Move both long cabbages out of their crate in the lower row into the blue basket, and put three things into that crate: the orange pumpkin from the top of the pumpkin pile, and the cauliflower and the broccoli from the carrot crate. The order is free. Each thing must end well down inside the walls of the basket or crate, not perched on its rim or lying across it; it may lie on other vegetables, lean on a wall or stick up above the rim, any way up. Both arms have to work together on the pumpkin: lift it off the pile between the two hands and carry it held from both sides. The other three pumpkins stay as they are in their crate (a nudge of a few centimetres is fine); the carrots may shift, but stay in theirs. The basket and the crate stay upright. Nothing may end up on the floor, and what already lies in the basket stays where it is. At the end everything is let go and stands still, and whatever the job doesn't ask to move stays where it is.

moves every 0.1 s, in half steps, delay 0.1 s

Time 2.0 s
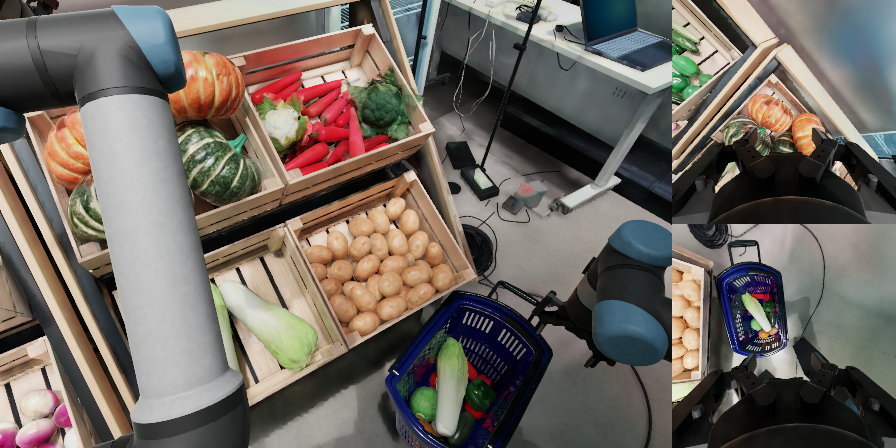C547 R608683340501600498569498428085 L395568391469567568536442573085

L499506504
L497504501
L499504502
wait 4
R498500506
R492502522501494498500
R479504550503486497500
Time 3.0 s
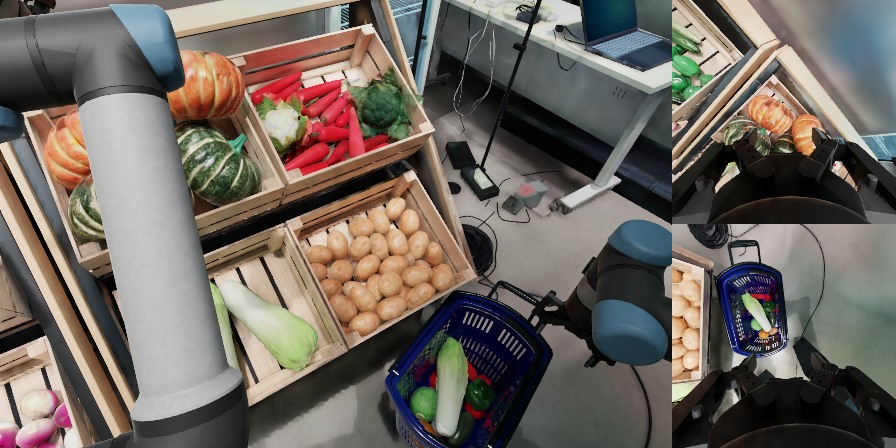C547 R607683341501600498570498428085 L395568392469567567536443574085

R462506578507476494500
R440510601509470493500
R414516619512464492500
R384526632512460492500
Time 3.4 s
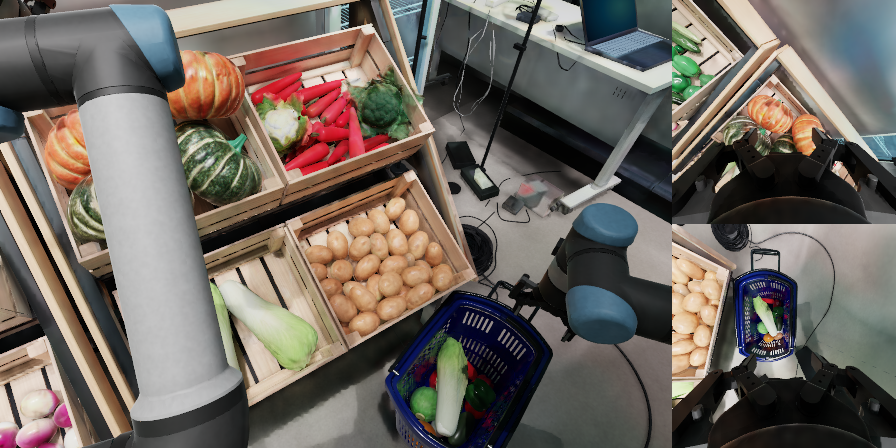C547 R597685358505600504581498442085 L395568392469567567536443574085

R348536637514454492500
R308548635515452493500
R271558621518448496500
R237570597518448496500
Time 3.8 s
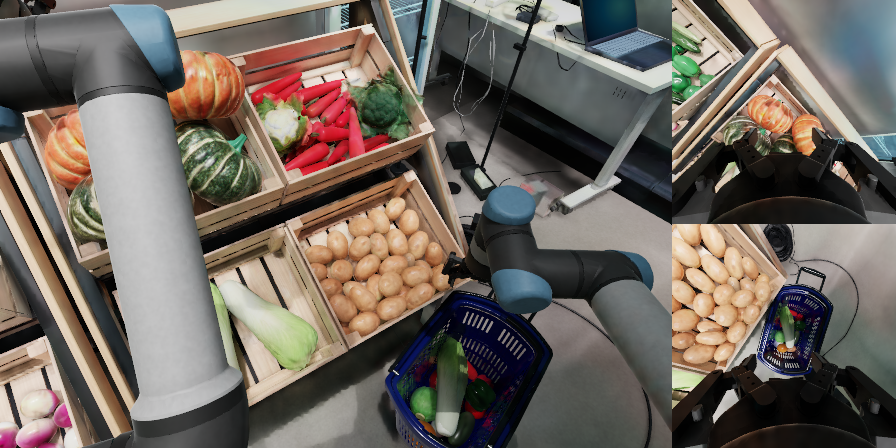C547 R565693382506599515595499468085 L395568392469567567536443574085

R211582564520446499500
R307556530513466499500
R300562504513468500500
R268574481514464503500
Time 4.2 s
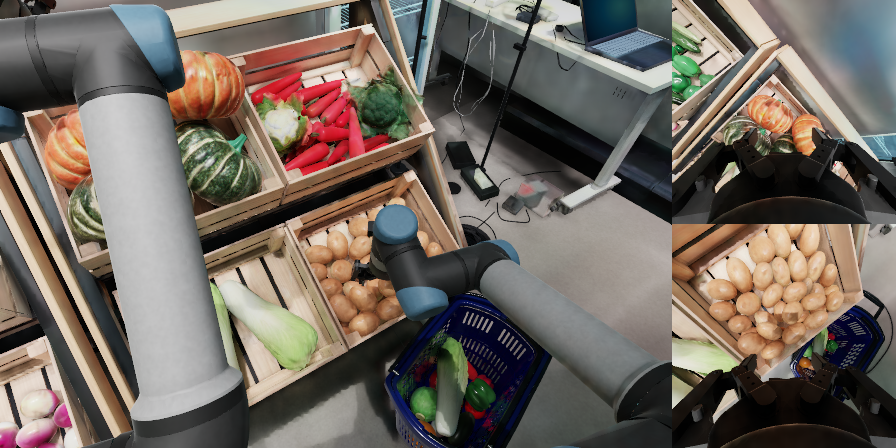C547 R525704390502597526600500493085 L395568392469567567536443574085

R295568478512468502500
R304568454509468504500
R288576428511466504500
R313570434509470504500
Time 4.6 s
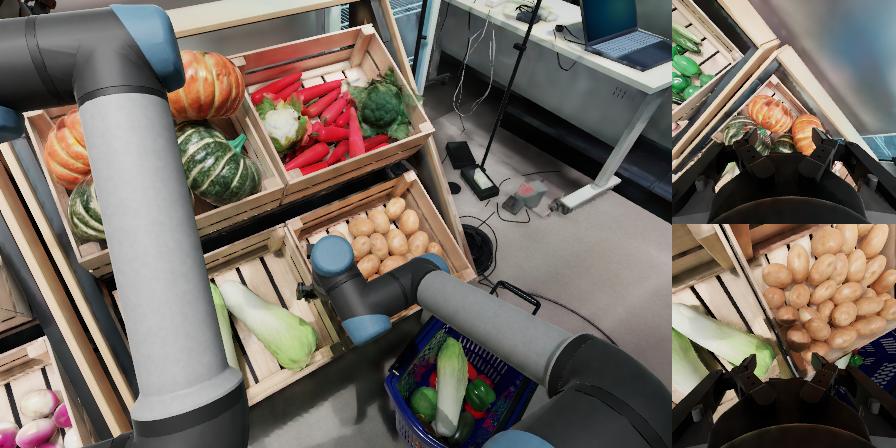C547 R482718383492594533598502517085 L395568392469567567536443574085

R336568419509474504500
R338570403509474505500
R300590367510466508500
R342576381508474507500
